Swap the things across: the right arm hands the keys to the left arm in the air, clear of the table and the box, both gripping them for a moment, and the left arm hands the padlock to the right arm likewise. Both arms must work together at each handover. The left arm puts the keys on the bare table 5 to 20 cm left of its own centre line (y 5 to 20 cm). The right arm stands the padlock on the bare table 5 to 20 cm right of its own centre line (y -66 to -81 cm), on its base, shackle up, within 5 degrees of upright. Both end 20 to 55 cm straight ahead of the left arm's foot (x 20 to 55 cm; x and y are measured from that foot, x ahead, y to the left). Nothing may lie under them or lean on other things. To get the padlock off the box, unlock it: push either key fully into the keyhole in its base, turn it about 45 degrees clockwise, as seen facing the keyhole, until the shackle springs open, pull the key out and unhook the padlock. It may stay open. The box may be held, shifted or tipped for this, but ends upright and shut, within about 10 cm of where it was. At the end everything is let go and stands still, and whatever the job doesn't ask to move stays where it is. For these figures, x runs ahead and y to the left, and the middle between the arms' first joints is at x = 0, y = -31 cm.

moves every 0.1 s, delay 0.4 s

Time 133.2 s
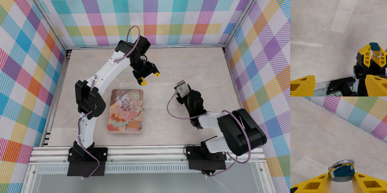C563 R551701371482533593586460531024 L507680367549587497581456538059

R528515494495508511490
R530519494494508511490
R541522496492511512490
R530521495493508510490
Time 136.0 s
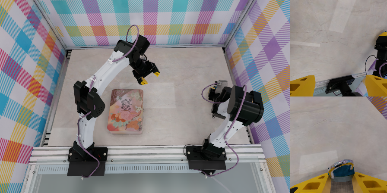C563 R606723379515550585599497485024 L507678367550587498581454537059

R498511491498501504490
R498511491498501504490
R497511491498501504490
R497508492498501503490
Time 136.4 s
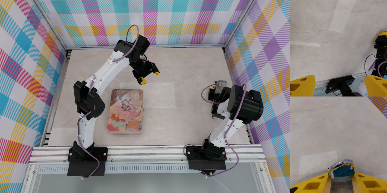C563 R606724379515550586599497485024 L507678367550587498581454537059

R498504495
hold
hold
hold
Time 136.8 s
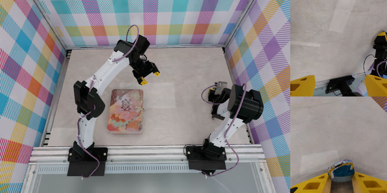C563 R606726378514551585599499484024 L507678367550587498581454537059

R500500500500500500521
R500500500500500500521
R500500500500500500519
hold
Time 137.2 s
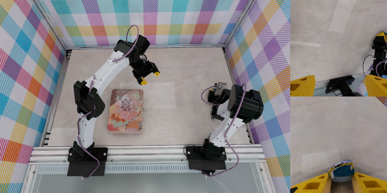C563 R605727377514551585599500484024 L507678367550587498581454537059

hold
hold
R499495493500500500526
R497490487500500500526
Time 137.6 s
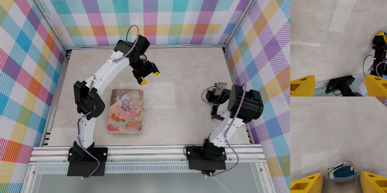C563 R605726377514551585599500484043 L507678367550587498581454537059

R497480480499500500514
R497472479
R496467478
R494472475
R493489479495499501500
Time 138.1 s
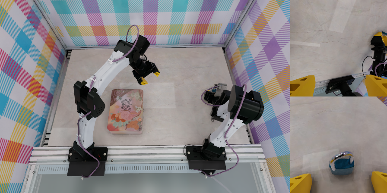C563 R605726374514552585599501484068 L507678367550587498581454537059

R494502485493498501500
R494512490492498501500
R496511492493498500500
R497506495496498499500
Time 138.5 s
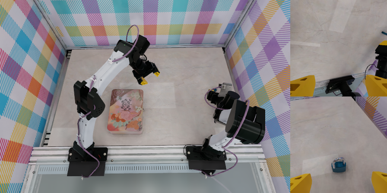C563 R605712369516546587598500482068 L507678367550587498581454537059

R498503497497498499500
R499501498
hold
R500498500
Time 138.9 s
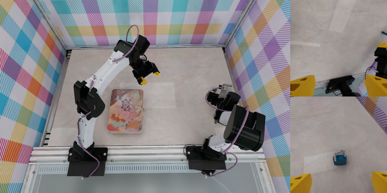C563 R604713367515550585598502482068 L507678367550587498581454537059

R500498501
R500498501
R500498501
R500498501
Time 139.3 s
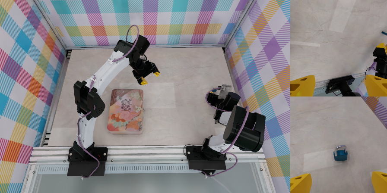C563 R603714366514552584599501484068 L507678367550587498581454537059

hold
hold
hold
hold
hold
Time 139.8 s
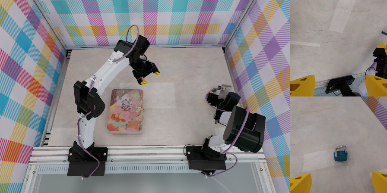C563 R603714366514552584599500484068 L507678367550587498581454537059

hold
hold
hold
hold
